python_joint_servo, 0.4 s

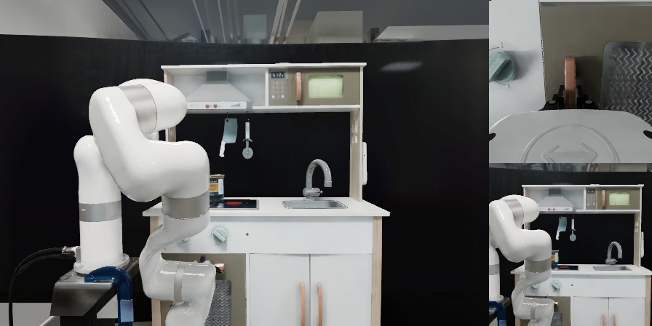R joints -47 64 14 48 52 71 -94, 241 126 108, 1 100 0, 0 0 -100, 12. Camera 374 -762 450, -2 100 -4, 100 2 -1
arm.servo_j([-0.827, 1.113, 0.244, 0.837, 0.906, 1.245, -1.636])
arm.gripper.move(0.012)

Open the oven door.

arm.servo_j([-0.842, 1.104, 0.210, 0.853, 0.860, 1.280, -1.627])
arm.gripper.move(0.008)
